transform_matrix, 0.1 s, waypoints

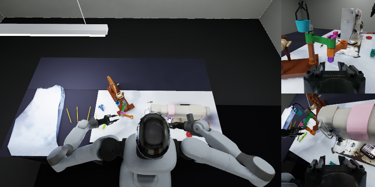R 238 -149 228, 30 65 -70, 40 -75 -53, 37. L 342 258 102, 40 -87 -30, -91 -42 -1, 37. Camera -170 42 1427, 50 1 -87, 1 -100 0
right matrix: 0.867 0.401 0.295 0.238 0.125 -0.748 0.651 -0.149 0.482 -0.528 -0.699 0.228; gripper: 0.037
left matrix: 0.120 -0.909 0.398 0.342 -0.278 -0.416 -0.866 0.258 0.953 -0.006 -0.302 0.102; gripper: 0.037

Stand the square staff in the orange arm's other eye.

right matrix: 0.932 0.207 0.297 0.215 0.023 -0.852 0.522 -0.236 0.361 -0.480 -0.799 0.208; gripper: 0.038
left matrix: 0.125 -0.909 0.398 0.342 -0.280 -0.417 -0.865 0.258 0.952 -0.003 -0.306 0.102
